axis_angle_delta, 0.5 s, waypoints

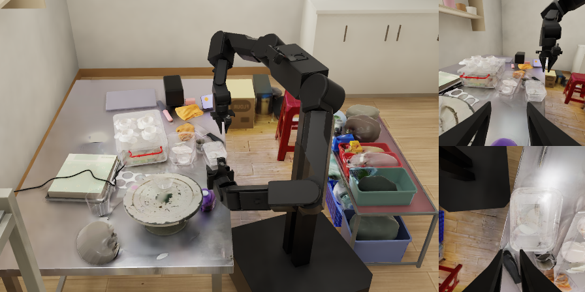R 199 -253 137, 0 15 -99, 100 -9 -1, 19. L 366 77 211, -1 -100 3, -100 1 0, 42. Camera 835 1418 1278, -29 -77 -56, -94 35 0

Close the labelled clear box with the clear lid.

right position: 0.2 -0.2 0.9; rotation: 0.28 -0.91 -0.29 0.9; gripper: 2.0
left position: 0.0 0.0 0.0; gripper: 4.3
